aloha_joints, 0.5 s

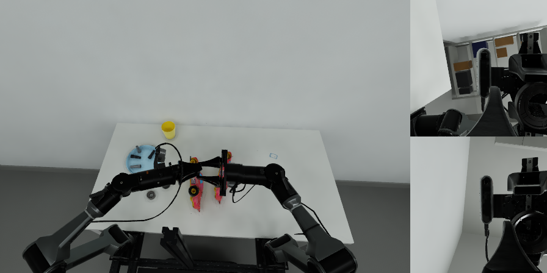R joints 26 67 -54 89 61 74, 170 -9 394, 4 100 -7, -99 3 -15, 37. L joints -38 57 -53 -75 33 -2, 174 10 392, 33 -93 -15, -15 -21 96, 56. Camera -134 -39 1023, 57 3 -82, 5 -100 -1
[-0.663, 0.998, -0.933, -1.306, 0.570, -0.038, 0.56, 0.460, 1.173, -0.943, 1.546, 1.058, 1.295, 0.37]

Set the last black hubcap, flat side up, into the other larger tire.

[-0.670, 0.995, -0.937, -1.297, 0.564, -0.039, 0.26, 0.452, 1.179, -0.945, 1.546, 1.068, 1.292, 0.25]
